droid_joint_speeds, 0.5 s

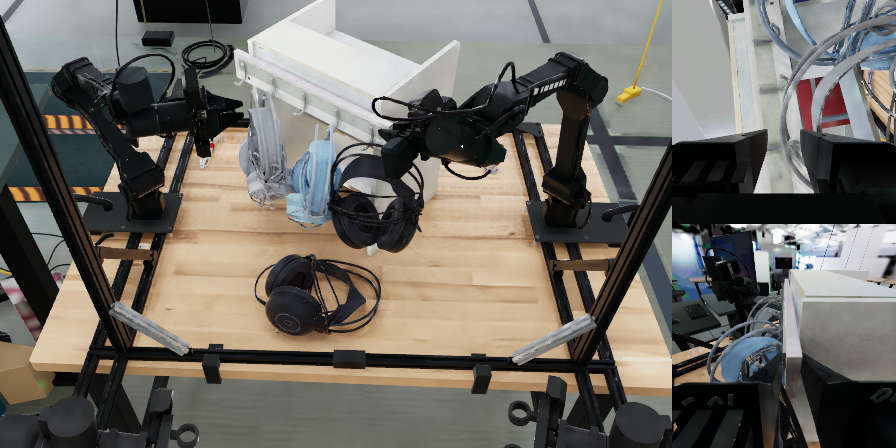R joints 42 100 99 -52 73 50, -122 -59 363, 59 76 -26, 79 -61 2, 15. L joints -45 30 32 -3 -59 -81, -32 219 337, 25 -97 -1, 17 5 -98, 25. Camera -1018 0 1042, 70 2 -71, 3 -100 0

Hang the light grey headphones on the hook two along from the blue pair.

[0.00, 0.00, 0.00, 0.00, 0.00, 0.00, 0.58, -0.07, 0.06, 0.06, -0.04, -0.02, 0.00, 0.68]
